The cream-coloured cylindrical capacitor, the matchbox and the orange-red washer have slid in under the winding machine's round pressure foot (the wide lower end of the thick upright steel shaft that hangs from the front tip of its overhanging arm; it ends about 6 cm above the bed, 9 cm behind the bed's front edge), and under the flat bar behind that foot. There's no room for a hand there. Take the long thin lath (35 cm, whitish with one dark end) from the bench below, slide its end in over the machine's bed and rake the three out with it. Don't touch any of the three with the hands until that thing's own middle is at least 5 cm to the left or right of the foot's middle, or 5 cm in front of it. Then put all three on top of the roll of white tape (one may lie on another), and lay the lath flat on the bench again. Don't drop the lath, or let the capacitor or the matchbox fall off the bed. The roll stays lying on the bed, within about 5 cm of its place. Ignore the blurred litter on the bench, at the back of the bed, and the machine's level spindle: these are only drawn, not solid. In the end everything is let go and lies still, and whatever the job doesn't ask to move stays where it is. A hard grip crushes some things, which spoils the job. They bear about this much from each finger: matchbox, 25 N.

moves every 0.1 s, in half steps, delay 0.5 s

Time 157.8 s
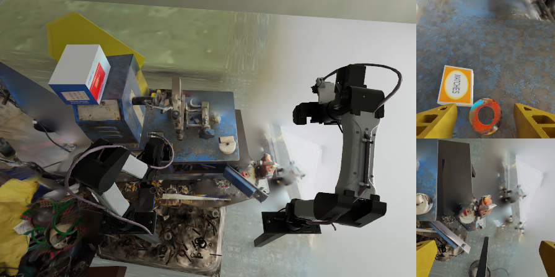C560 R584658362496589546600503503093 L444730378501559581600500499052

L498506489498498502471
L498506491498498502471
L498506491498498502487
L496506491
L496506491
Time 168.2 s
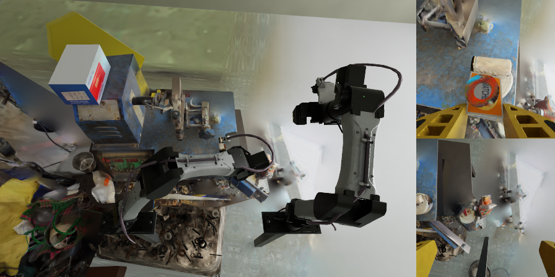C560 R584658362496589546600503503093 L519708361487561578597494522031

L497512516507496505500
L497510514505496505500
L496504511
L499498506
hold
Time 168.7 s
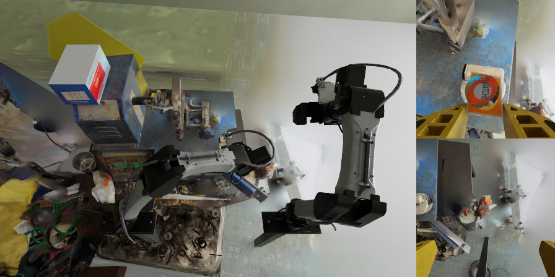C560 R584658362496589546600503503093 L520707364487560579597491523031

hold
hold
hold
hold
L500518498500500502500
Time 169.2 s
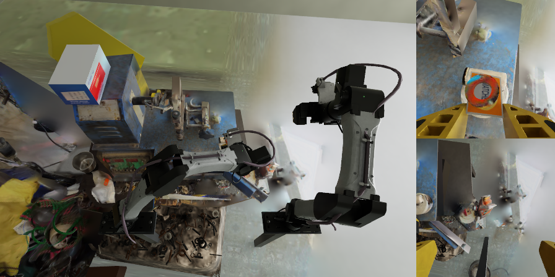C560 R584658362496589546600503503093 L520709366484558580597493524031

L500536498497500506500
L501554496497500507500
L499562494496500509500
L499554494497500507500
L499546494497500506500
L499536494497500504500
L499532494
L501522494
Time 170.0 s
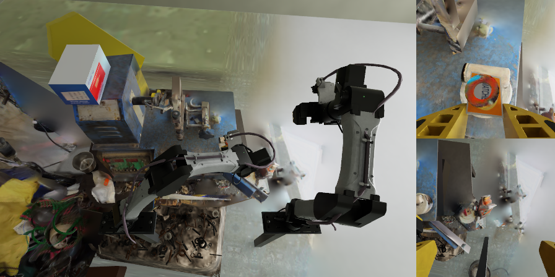C560 R584658362496589546600503503093 L520714366482558580597497525031

L499514494
L497512493
L497510493
L497510493500500502516
L497510493500500502516
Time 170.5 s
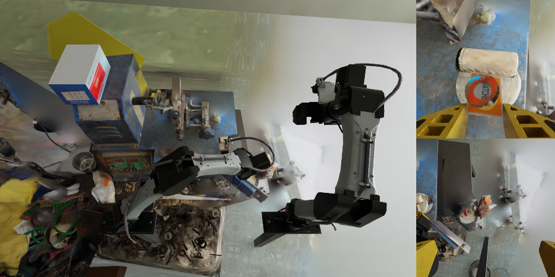C560 R584658362496589546600503503093 L520722366479558579597501525031

L497510493500500502509
L497508495
L494508497
L494506497
L496504497
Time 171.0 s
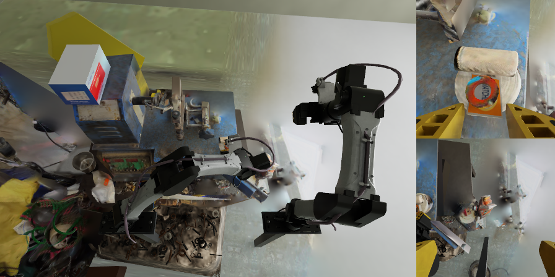C560 R584658362496589546600503503093 L520722366479558579597501525041

hold
hold
hold
L502484500501502496500
L504468501502502492500
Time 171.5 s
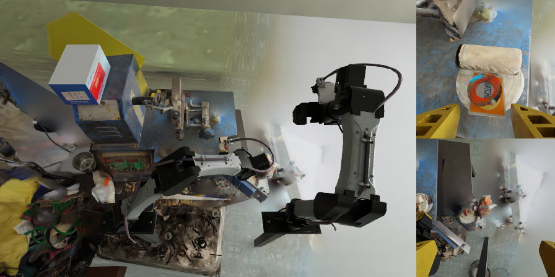C560 R584658362496589546600503503093 L519723366479558579597502525046

L504442501502502488500
L506416501505500485500
L503392494502500480500
L500378488498500477500
L510380467493500482500
L520390447485500491500
L541408445486502489500
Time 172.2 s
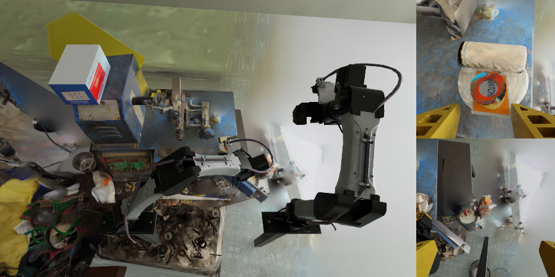C560 R584658362496589546600503503093 L518723366478558579597502525046

L550426451489502484500
L534464470492500486500
L521492484494498491500
L514498492493498493500
L513494494496500491500
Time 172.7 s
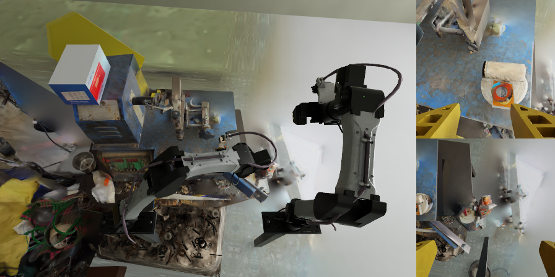C560 R584658362496589546600503503093 L516706361476561576597506525046

L513488494496500491500
L511486496496500491500
L511486496498500491500
L505494497
L503494496
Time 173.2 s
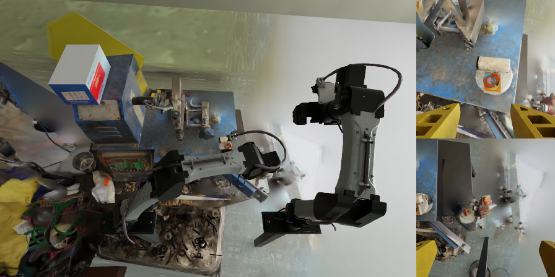C560 R584658362496589546600503503093 L520701356478563574597505525046

L502494498
L502494498
L500494500
L500496500
L500496500
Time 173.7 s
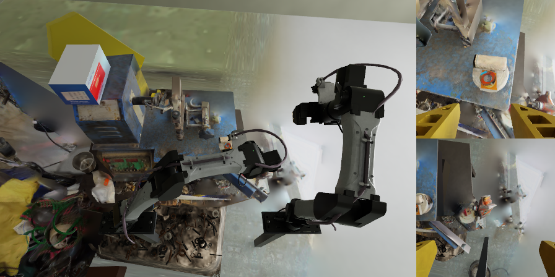C560 R584658362496589546600503503093 L521700356479565573597502525046

L500496500
L500496500
L500496500
L500496500
L500496502
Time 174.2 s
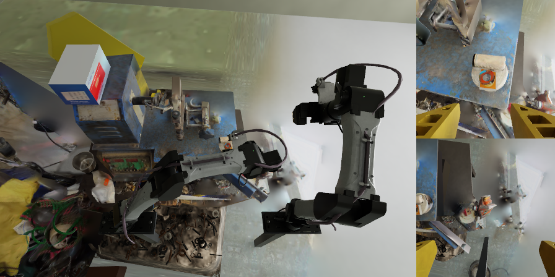C560 R584658362496589546600503503093 L522700356480565573597502525046

L500496502
L500496500
L500496502
hold
hold
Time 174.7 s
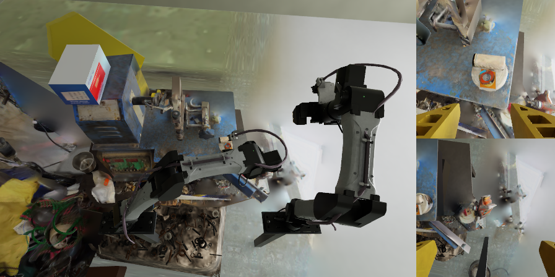C560 R584658362496589546600503503093 L522700356480565573597502525046

hold
hold
hold
hold
hold
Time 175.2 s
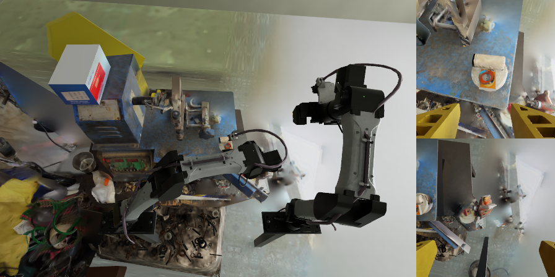C560 R584658362496589546600503503093 L522700356480565573597501525046

done
